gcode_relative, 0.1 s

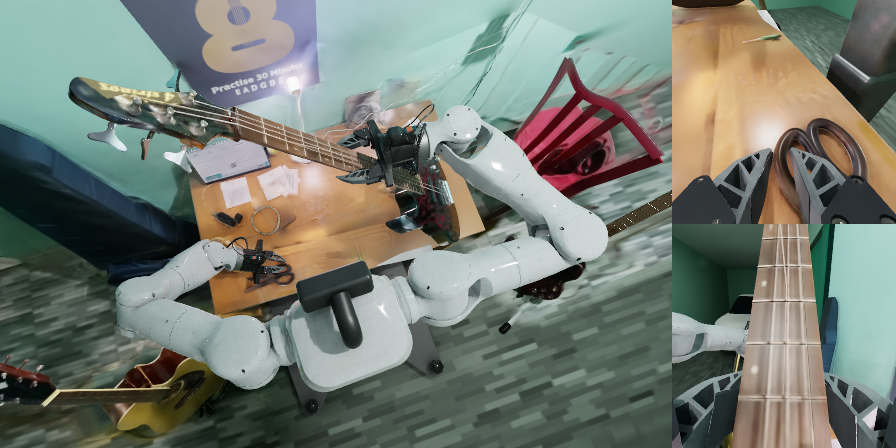R 302 -90 557, 6 100 -4, 100 -6 -1, 53. L 234 144 11, -27 -74 -61, -94 34 0, 15. Camera 17 8 1245, 23 -7 -97, -31 -95 -1

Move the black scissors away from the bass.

T1 G91 G1 X0.0 Y0.0 Z0.0 A0.0 B0.0 C0.0 S12.3
T2 G91 G1 X-0.1 Y-0.6 Z3.1 A0.0 B0.0 C0.0 S24.6
